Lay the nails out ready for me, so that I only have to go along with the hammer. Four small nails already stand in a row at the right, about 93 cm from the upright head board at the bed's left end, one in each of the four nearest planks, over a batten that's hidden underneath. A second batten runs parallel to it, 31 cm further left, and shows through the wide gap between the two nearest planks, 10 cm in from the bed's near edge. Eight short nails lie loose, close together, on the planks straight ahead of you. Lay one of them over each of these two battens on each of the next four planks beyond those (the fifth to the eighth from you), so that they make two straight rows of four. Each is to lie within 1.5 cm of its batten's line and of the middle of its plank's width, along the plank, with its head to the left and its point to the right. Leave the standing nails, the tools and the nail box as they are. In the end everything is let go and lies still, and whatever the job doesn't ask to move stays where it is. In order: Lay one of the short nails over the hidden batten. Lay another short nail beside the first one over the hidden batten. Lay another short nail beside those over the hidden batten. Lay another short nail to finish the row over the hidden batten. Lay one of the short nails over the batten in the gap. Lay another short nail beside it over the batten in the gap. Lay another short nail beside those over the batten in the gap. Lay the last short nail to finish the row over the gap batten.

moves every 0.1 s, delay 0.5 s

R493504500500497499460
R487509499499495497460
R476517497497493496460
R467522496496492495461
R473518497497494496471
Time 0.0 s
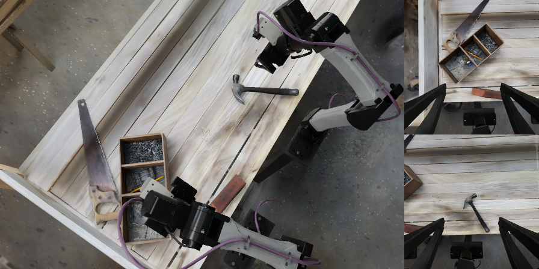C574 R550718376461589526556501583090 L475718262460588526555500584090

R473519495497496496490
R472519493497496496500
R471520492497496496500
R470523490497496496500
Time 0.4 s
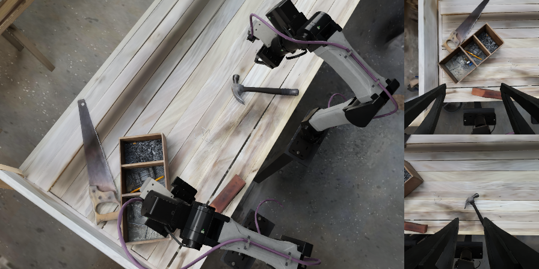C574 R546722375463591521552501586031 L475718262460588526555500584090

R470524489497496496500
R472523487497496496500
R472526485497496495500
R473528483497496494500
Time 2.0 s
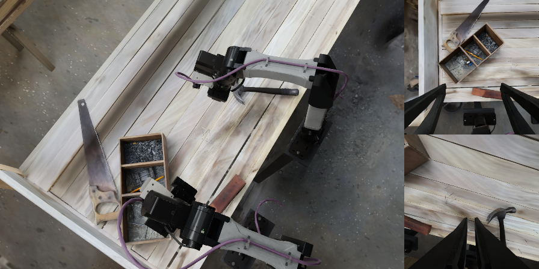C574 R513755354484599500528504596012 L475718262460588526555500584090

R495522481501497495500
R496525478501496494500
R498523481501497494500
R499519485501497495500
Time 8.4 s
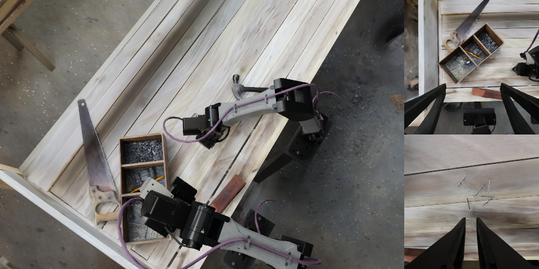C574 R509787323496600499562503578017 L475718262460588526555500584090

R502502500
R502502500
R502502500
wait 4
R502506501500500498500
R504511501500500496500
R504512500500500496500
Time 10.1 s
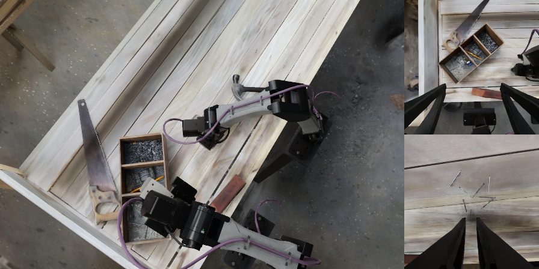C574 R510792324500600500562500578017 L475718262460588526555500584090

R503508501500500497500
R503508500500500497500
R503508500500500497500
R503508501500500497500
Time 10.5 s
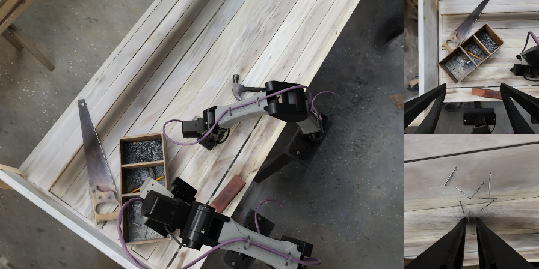C574 R511794324502600500562499578017 L475718262460588526555500584090

R503508501500500497500
R503508500500500497500
R503508500500500497500
R503508501500500497500
R503508501500500497500
R503508501500500497500
R503508500500500497500
R503508500500500497500
R503508501
R503508501
R503508501
R503508500500500498482
R503508500500500498482
R506508502501500497495
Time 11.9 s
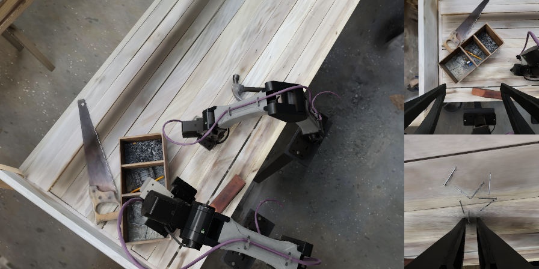C574 R511794324503600500562498578017 L475718262460588526555500584090

R506505503501500496500
R506505503501500496500
R506505503501500496500
R501490502501500502499
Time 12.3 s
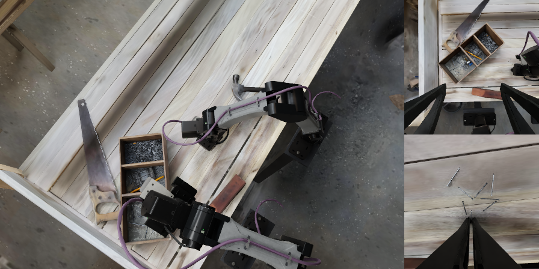C574 R510794323502600499562500578003 L475718262460588526555500584090

R495475502500500507499
R490460502500500511499
R486445501500500516499
R485448501500500516499
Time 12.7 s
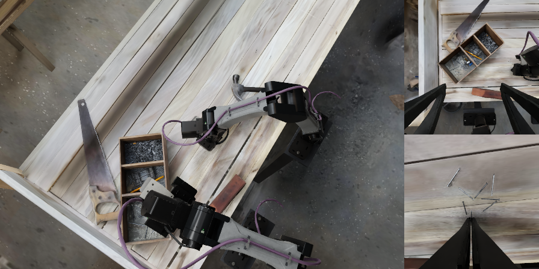C574 R510794323502600499562499578002 L475718262460588526555500584090

R489460501500500512499
R495480501500500506499
R498491501500500502499
R499494501
R499497501500500501499
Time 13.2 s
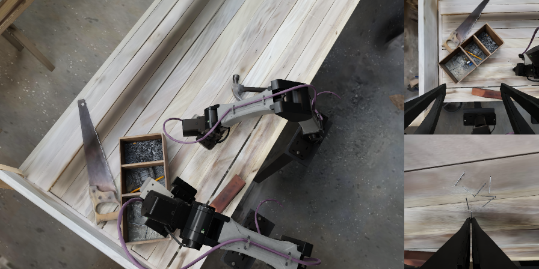C574 R508787323496600499562503578002 L475718262460588526555500584090

R499499501500500500499
R500502502
hold
R498496501
R498495501
R498494501
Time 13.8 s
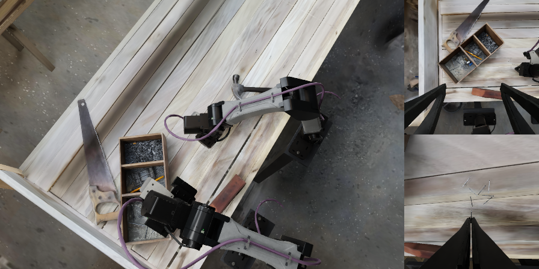C574 R508783323492600499562506578002 L475718262460588526555500584090

R498495501
R498494501
R498494501
R498494501
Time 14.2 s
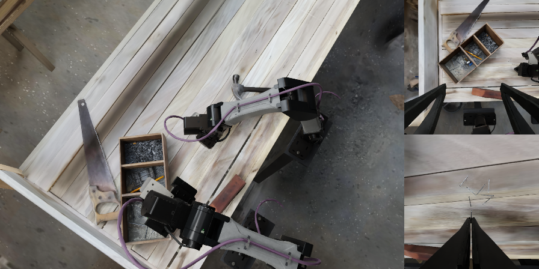C574 R508785323494600499562505578002 L475718262460588526555500584090

R498494501
R498494501
R498495501
R498494501
R498494501
R493489507500506502499
R489485514499513503499
R484483523499520503499
R481484530499525503499
R483490533498526501499
R487496533498526500499
R490499533498526499499
R490498532498526499499
R490497533498526500499
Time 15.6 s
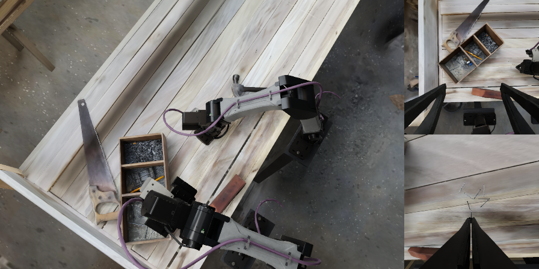C574 R505782327491600499571507570002 L475718262460588526555500584090

R490497534498526500499
R493497535498527500499
R493497535498527500499
R495497535498526500499
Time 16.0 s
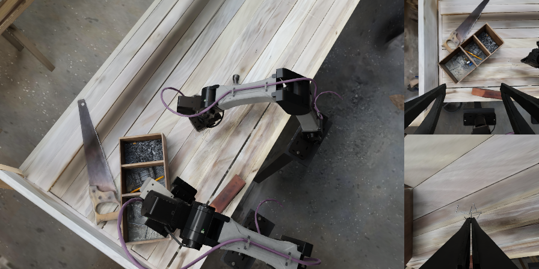C574 R502781338491600500586508550002 L475718262460588526555500584090

R496498536498526500499
R498501535498526500499
R500505533498527499499
R502511527497526497499
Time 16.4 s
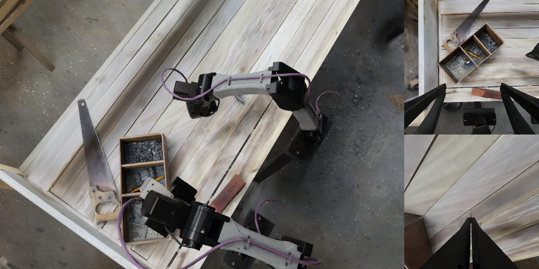C574 R499781351491600501597508522002 L475718262460588526555500584090

R503515522497526496499
R502511513498519497499
R503511509498520497499
R502510507498521497499
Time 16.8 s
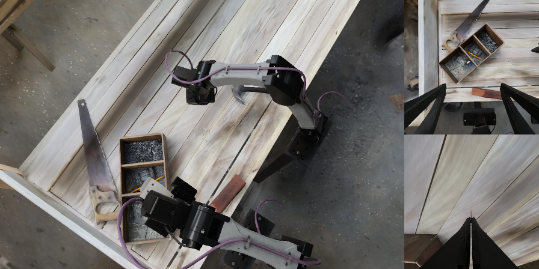C574 R498782361492600502600508499002 L475718262460588526555500584090

R501507506498517498499
R502508503499515497499
R502507500499512498499
R502507498499511498499
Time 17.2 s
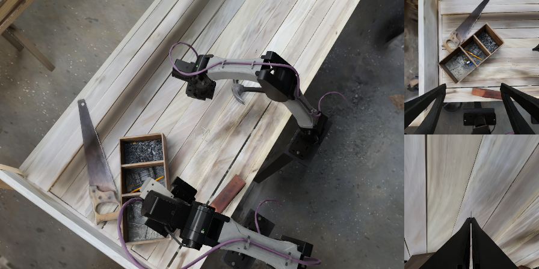C574 R499787367496600501597504477002 L475718262460588526555500584090

R502508498499510498499
R502508498499507498499
R503509497499504498499
R503510496499502497499
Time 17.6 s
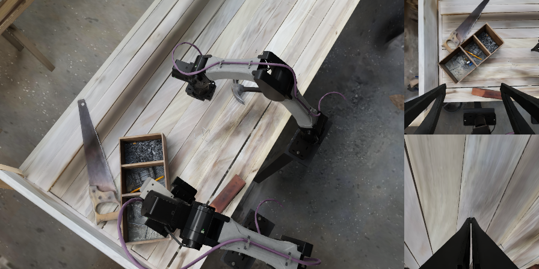C574 R500790368498600500593502462002 L475718262460588526555500584090

R504511495499501497499
R503510495
R502507496499500498514
R501505496500500499511
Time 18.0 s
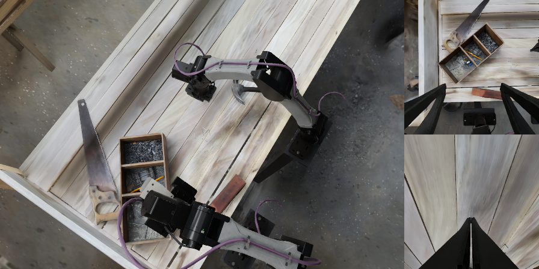C574 R500791368499600499589501455002 L475718262460588526555500584090

R500504497500500499507
R501504497
R500503497
R501503497
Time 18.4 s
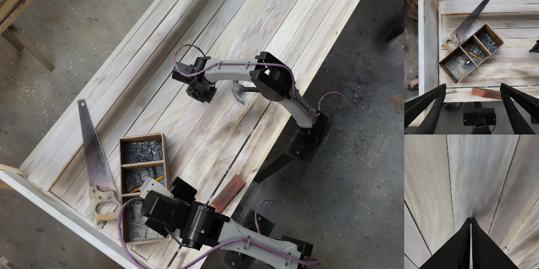C574 R501793367500600499589499453003 L475718262460588526555500584090

R501503497
R501503497
R501503497
R501503497
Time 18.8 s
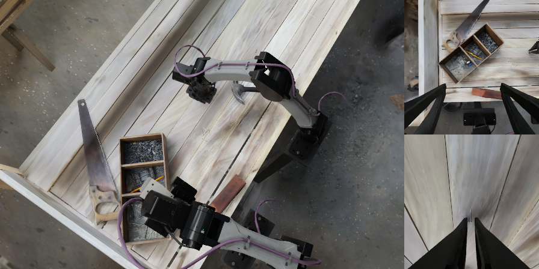C574 R501793367500600499589499454012 L475718262460588526555500584090

R501503497
R501503498
R501503499
R502502500
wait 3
R497487502501500503500
R494474503502500506500
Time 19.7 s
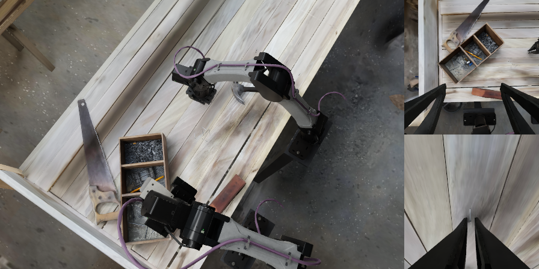C574 R501794366501600499589499454012 L475718262460588526555500584090

R491460493504494510500
R488447482505489513500
R489449469505485513500
R490460462504483511500
R496475459503483508500
R497485474502488505500
R499487475502489505500
R500485473502488506500
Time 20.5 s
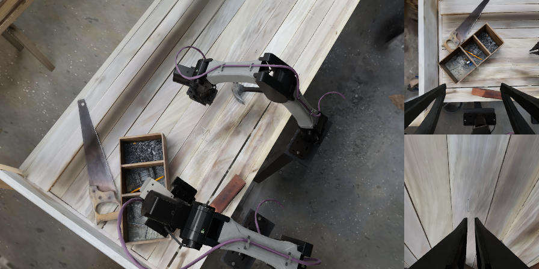C574 R501787363496600500591503458012 L475718262460588526555500584090

R504485465501486506500
R504483461502482507500
R502483465502481508500
R499484478501485507500
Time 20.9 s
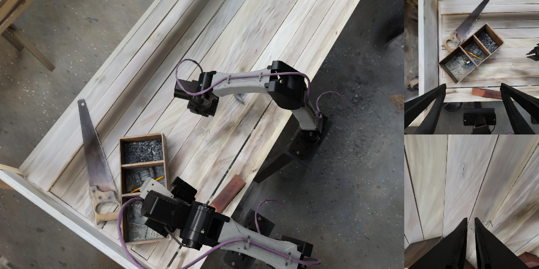C574 R501783349493600501596507472012 L475718262460588526555500584090

R497492488501486505500
R497498494501487503500
R500502494501487501500
R500502493501488500500
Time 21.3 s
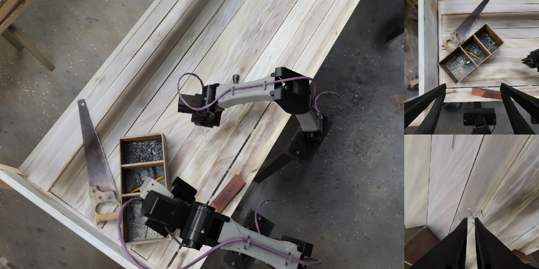C574 R505783336493600500599507488012 L475718262460588526555500584090

R499503495501489500500
R499505498501489499500
R500508500501490499500
R501509500500490498500
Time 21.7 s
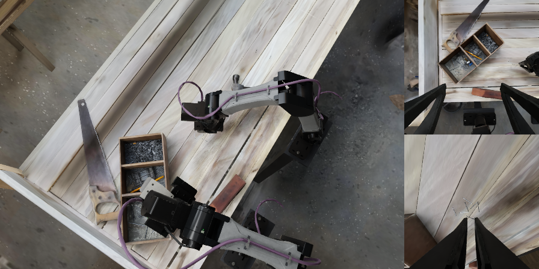C574 R506784333492600500600508498012 L475718262460588526555500584090

R500506500500491499500
R499504500500495500500
R498503501500498500500
R498502501
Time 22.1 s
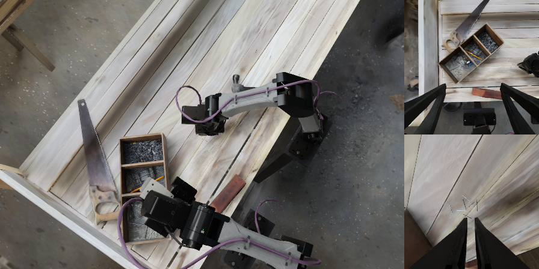C574 R507786331494600500599506508012 L475718262460588526555500584090

R498501501
R497499501
R497499500
R497499501
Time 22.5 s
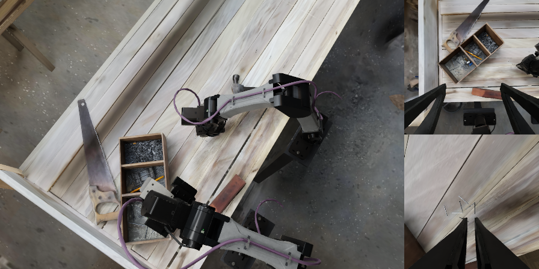C574 R508788331496600500599504513012 L475718262460588526555500584090

R497499501
R497499501
R497499500
R497499501
R497499501
R498499501
R498499500
R498499500
R500505500500498499500
R502512500500498497500
R504515500500499495500
R505516500500499495500
R504512500500499496500
R503509500500499497500
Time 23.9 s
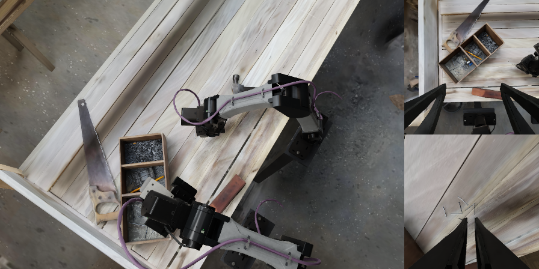C574 R508789331497600500599503513012 L475718262460588526555500584090

R503510500500499497500
R505513500500499496500
R505513500500499496488
R504513500500499496488
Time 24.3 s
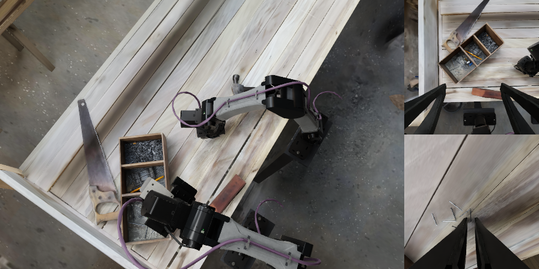C574 R509794331502600499599498513012 L475718262460588526555500584090

R509513501500499495500
R510513501500499494500
R510513501500499494500
R510513501500499494500
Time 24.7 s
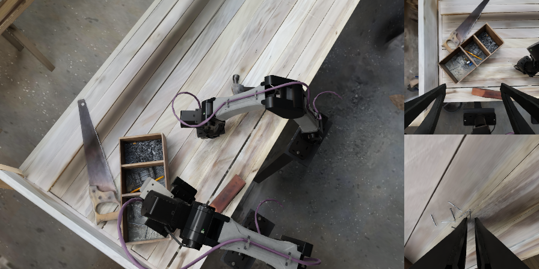C574 R509794331502600499599498513007 L475718262460588526555500584090

R503496501500499500500
R496478501500499506500
R492463501500499510500
R487448501500499515500
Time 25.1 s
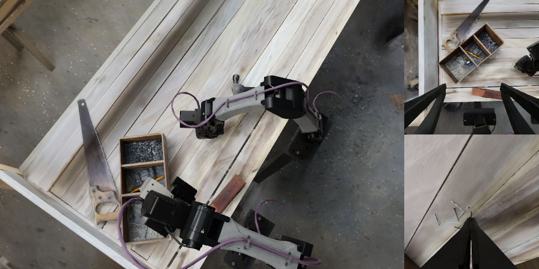C574 R508794331501600499599499513000 L475718262460588526555500584090

R486452501500499514500
R490465501500499510500
R496485501500499504500
R499495501500499501500
R499498501500499500500
R500500501
R501503501500499498500
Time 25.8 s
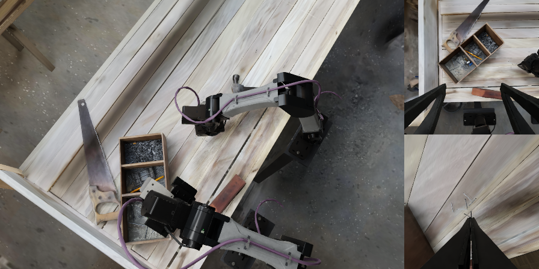C574 R506784331491600500599509513000 L475718262460588526555500584090

R501506501
R501505501
hold
R499498501
R499498501
R499498501
R499498501
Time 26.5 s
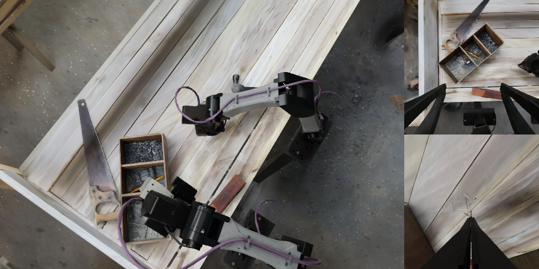C574 R506785331492600500599508513000 L475718262460588526555500584090

R499498501
R499498501
R499498501
R499498501
R499498500
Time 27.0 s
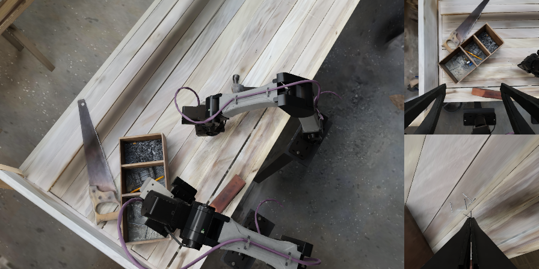C574 R506785331492600500599508513000 L475718262460588526555500584090

R499498500
hold
R494492505501494501500
R489485510501488502500
R484483515502481503500
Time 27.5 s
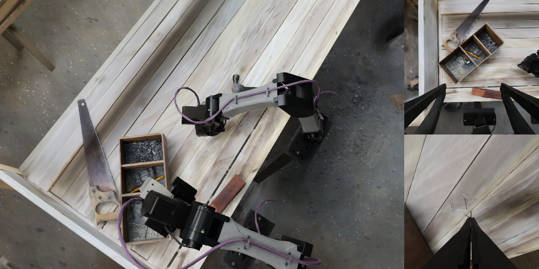C574 R506785331492600500599508514000 L475718262460588526555500584090

R483485519503477503500
R487494518504474500500
R489500517504472498500
R488502517504471497500
R488501518504471498500
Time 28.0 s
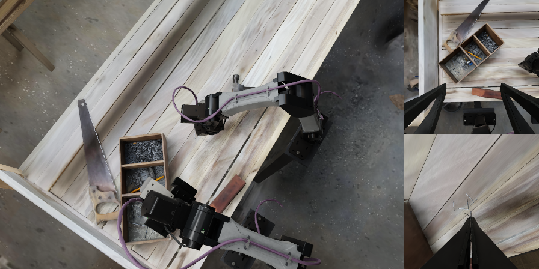C574 R504782332491600500597509521000 L475718262460588526555500584090

R488500519504471499500
R489500519504471499500
R489501519504471499500
R488501519504471499500
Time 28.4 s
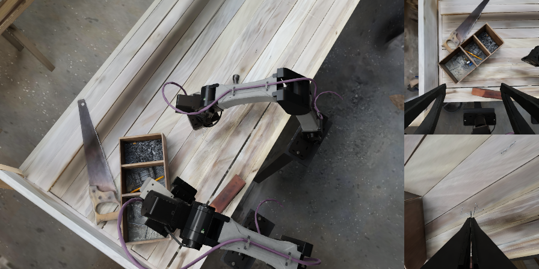C574 R499780338489599501590510543000 L475718262460588526555500584090

R489501519504471498500
R489501520504470499500
R490501520504470499500
R492501521504471498500
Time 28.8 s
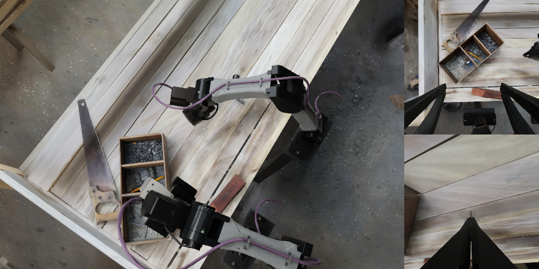C574 R495780345490599501572506569000 L475718262460588526555500584090

R491501521504471498500
R491501521504471499500
R493502520503471499500
R493502521503471499500
